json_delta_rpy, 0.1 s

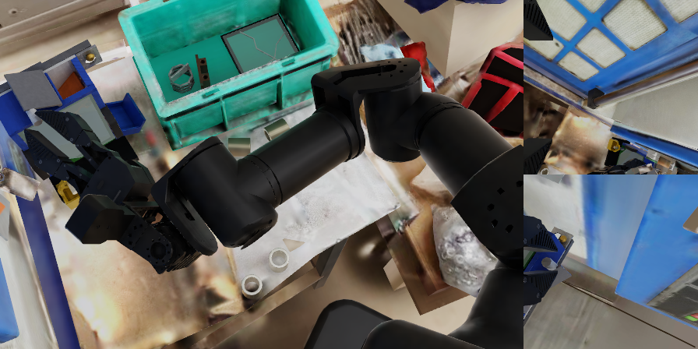R 603 -154 271, 98 -21 -7, -16 -90 41, 24. L 265 227 540, 56 -11 -82, -18 -98 1, 108. Camera 178 19 1032, 16 -31 -94, -88 -47 0

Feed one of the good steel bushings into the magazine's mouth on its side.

{"right": {"position": {"x": -3.2, "y": 0.7, "z": 0.8}}}
